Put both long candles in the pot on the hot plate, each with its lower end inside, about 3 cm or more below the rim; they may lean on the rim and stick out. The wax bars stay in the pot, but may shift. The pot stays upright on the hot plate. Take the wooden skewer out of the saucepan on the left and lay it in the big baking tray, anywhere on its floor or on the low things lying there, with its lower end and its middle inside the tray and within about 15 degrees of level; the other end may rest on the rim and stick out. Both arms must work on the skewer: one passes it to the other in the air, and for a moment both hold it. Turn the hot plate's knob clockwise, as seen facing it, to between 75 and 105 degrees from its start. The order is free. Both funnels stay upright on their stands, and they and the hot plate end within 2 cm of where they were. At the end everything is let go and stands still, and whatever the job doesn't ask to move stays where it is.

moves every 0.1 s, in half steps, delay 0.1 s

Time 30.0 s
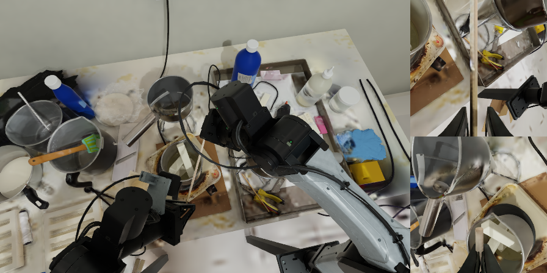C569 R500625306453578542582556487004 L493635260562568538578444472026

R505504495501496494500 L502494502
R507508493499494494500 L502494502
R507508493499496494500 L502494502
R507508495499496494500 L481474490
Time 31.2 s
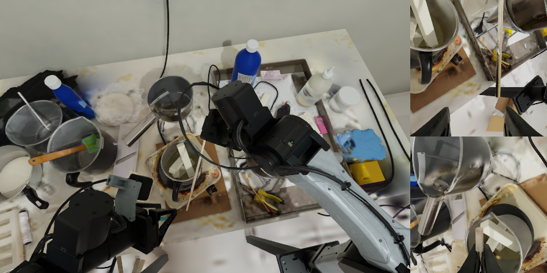C569 R501625306454578542583555490004 L479627258556571542582449476048

R572488495509490487500 L428502492498488520500
R569494493507486483500 L426498492498490522510
R571504493506484481500 L420496493497488524509
R581504493506482479500 L405494496499484526505
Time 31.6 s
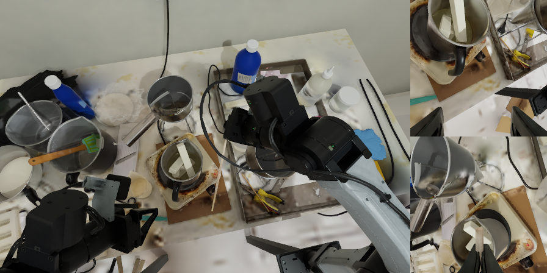C569 R513620305456578545586550497004 L467627258546576545588456484058

R566506494505486483500 L428500494498488522500
R567500490505486483500 L429502490494490521508
R569498489508484481500 L422498491494488523508
R580500489506482479500 L405494496495484526505
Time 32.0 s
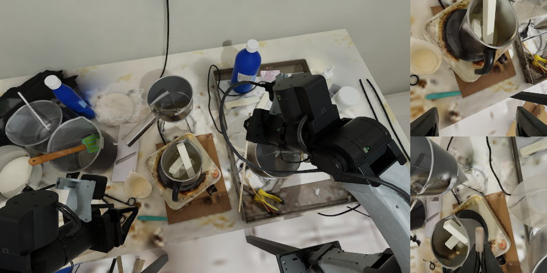C569 R525618305460579547590543504004 L456626258536580548593464491066

R565504492503486482500 L428500494494490521500
R563502492505484483500 L428504492492490521509
R565502490503482482500 L424504492492490523508
R579500491506480481500 L407498495491486525500
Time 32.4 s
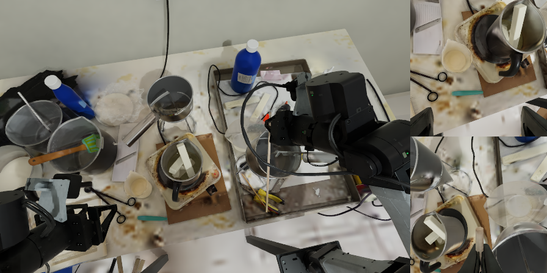C569 R537616304464580548593535512004 L444624259524583550596473499074

R563500492505484485500 L430500495492490521500
R559498489505482485500 L430500495492490521511
R563500490503480484500 L424502494492490521511
R577500492503480482500 L405500494492486523506
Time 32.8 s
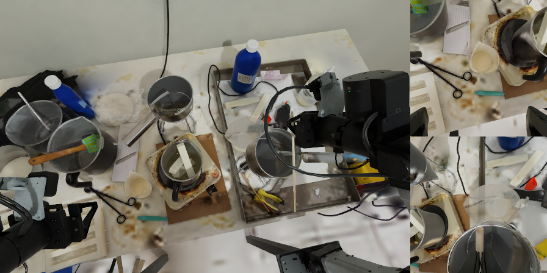C569 R549613303467580550595527519004 L432623259513585550598481506084

R558500495503484486500 L428500494492490519500
R548496495505480487500 L432502495492492519512
R547496497507476487500 L425500496492490519512
R563496502507476485500 L405498496494486521507
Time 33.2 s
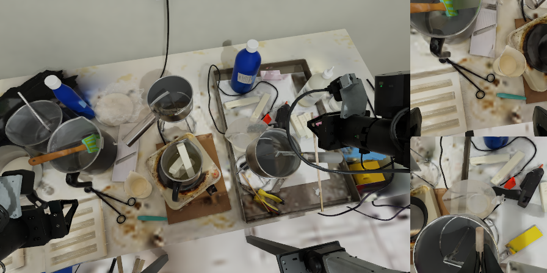C569 R560614303471582550595518525004 L420622259502587550599490513095

R547498501504482489500 L427500496493490517500
R544506506502478488500 L460502496493496513500
R550520516499474485500 L486500497497500507500
R549526520496476487500 L493500497497500506500
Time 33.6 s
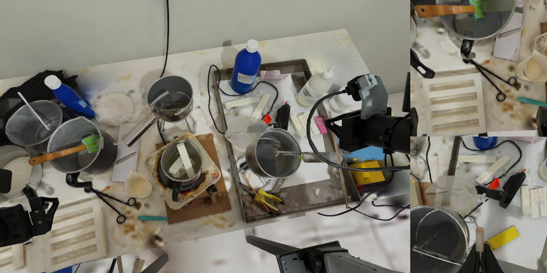C569 R570613303474582551594510532004 L410622259493587548598497520098

R549542532492474486500 L494500499
R542554536490470486500 L494500499
R534552537490472488500 L496500499
R533560541488474488500
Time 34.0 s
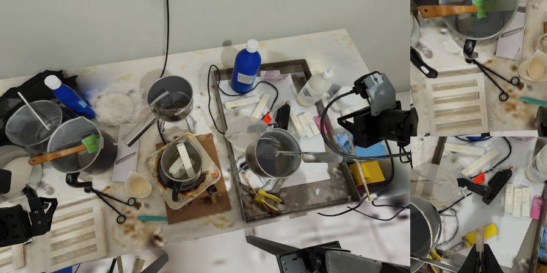C569 R580618307477585547591502541004 L410622259492587548598499520098

R526564546486474487500
R527570550486476489500
R531578553484478489500
R531580553482478486500
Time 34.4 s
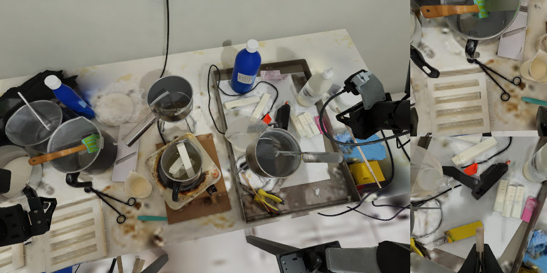C569 R585627313478590538586499552004 L409622259491588547598499520098

R532580557483478484500
R524560543488484488500
R526566535486486487500
R531572532484488487500
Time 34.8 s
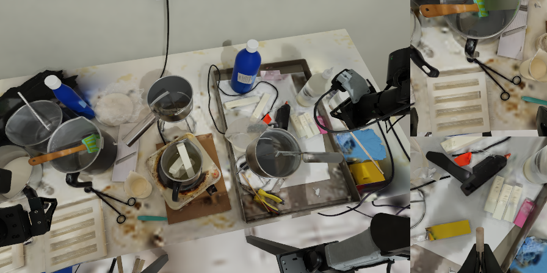C569 R589637321480593530579498561004 L410623259491588547598499520098

R533582541484488487500
R532600533482492486500
R531606520482496488500
R525598509483498491500
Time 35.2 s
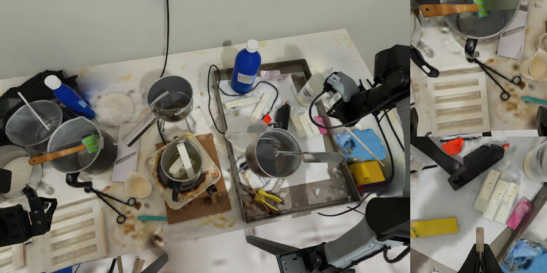C569 R592647325484596523575497566004 L410623259491588547598499520098

R521602496483504493500
R519608485485510495500
R515610476484514497500
R514596470490518498500
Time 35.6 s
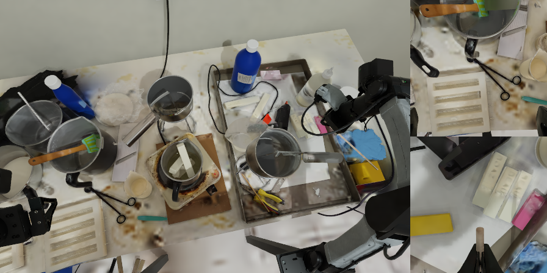C569 R594662323487598515575500566004 L410623259491588547598499520098

R512578470496522497500
R511572465500526498500
R510548480502522498500
R509556483500520498500
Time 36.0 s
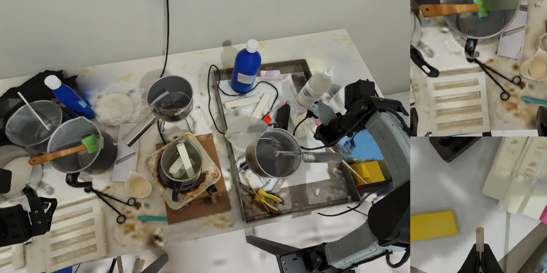C569 R595676317489599511579502561004 L410623259491588547598499520098

R509566485500520498500
R507558483498518500500
R507554487498514500500
R508550500500512500500
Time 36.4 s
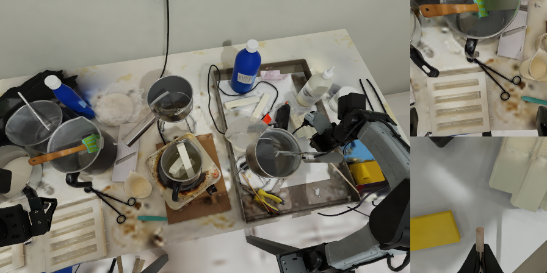C569 R595684314490599511582502557004 L410623259491588547598499520098

R506562499500510500500
R505572493496508501500
R504562491494508501500
R504550491492508500500
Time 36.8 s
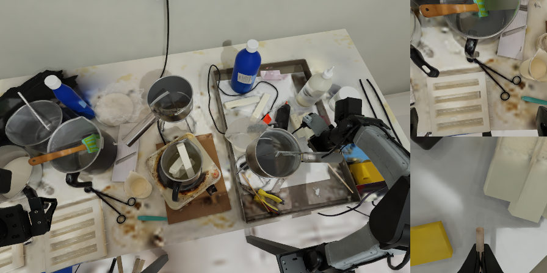C569 R595690315491599515583499556004 L410623259491588547598499520098

R504534489492508500521
R503530486491508502521
R501530482489508502514
R502530480489508502500
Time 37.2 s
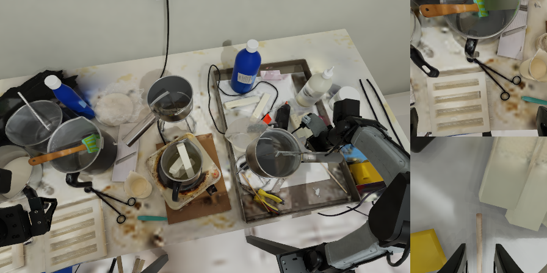C569 R596691316491598516583498556024 L410623259491588547598499520098

R501528482489506502500
R502518488492504500500
R501480494
R498444498
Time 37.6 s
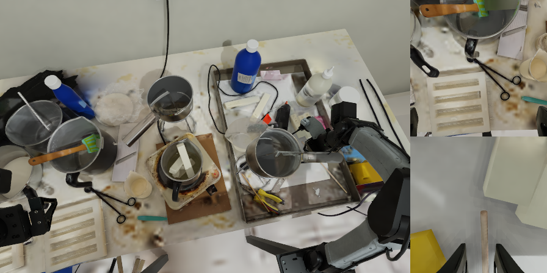C569 R596695314491599512584501554024 L410623259491588547598499520098

R493428513504510503500
R487418526507518503500
R474428538511530508500
R465438544512540510500
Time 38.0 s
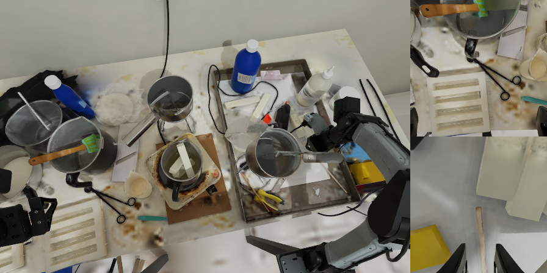C569 R596690316491599511588502548024 L410623259491588547598499520098

R455446553512544512505
R450450558513548515505
R448454568515550515500
R444462571513552517500
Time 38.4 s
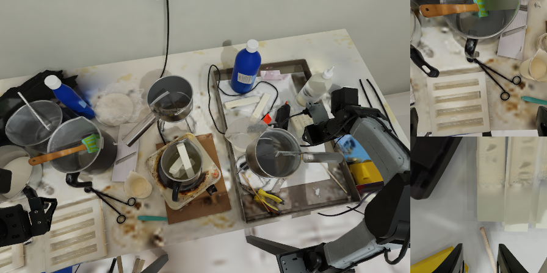C569 R591684323491598518596504528028 L410623259491588547598499520098

R438468578513550517500
R437468584515548515500
R452470570514538511500
R454468571516540511506
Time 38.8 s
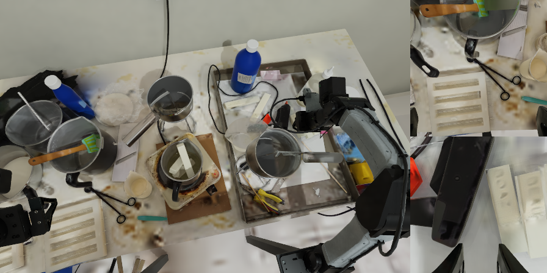C569 R582681333489597524599510506028 L410623259491588547598499520098

R453468577517542509506
R459470567517534507500
R454472571517538507500
R458474569517540509500
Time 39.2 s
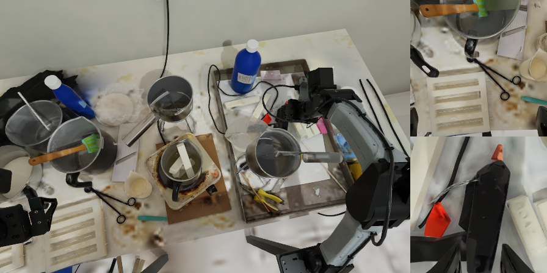C569 R575679342490595530598514488033 L410623259491588547598499520098

R468476563517534507500
R469480557517534507500
R472480552515532507500
R471478556517532505500
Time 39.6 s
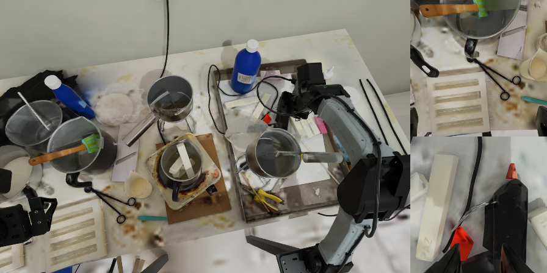C569 R570678348492594534594519472033 L410623259491588547598499520098

R477478548516524503500
R480480541514520503506
R482480539514518503506
R484480540514516503500
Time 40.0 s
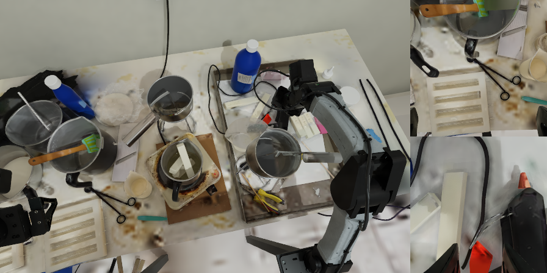C569 R567678353494592538589522461037 L410623259491588547598499520098

R483480537514516503500
R481478537514514503500
R481478535514514501500
R481478535514512501500
